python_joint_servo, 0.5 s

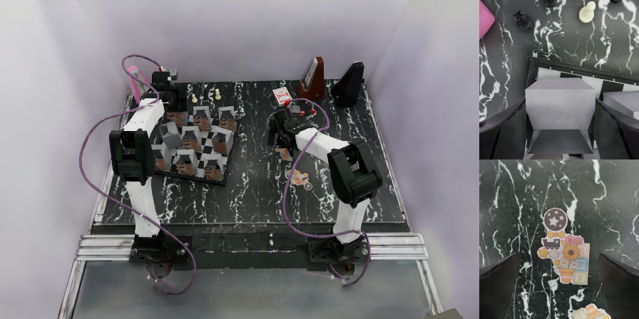R joints 25 108 70 -17 17 28, 417 -151 51, 61 -5 -79, -13 -99 -4, 88. L joints -2 125 104 -25 -1 -1, 565 288 106, 69 0 -72, 0 -100 0, 62. Camera -157 -3 956, 48 3 -88, 0 -100 -3
right.servo_j([0.441, 1.893, 1.220, -0.300, 0.299, 0.485])
right.gripper.move(0.088)
left.servo_j([-0.033, 2.177, 1.811, -0.438, -0.022, -0.022])
left.gripper.move(0.062)

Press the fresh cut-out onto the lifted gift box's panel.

right.gripper.move(0.089)
left.servo_j([-0.035, 2.188, 1.790, -0.418, -0.023, -0.024])
left.gripper.move(0.058)
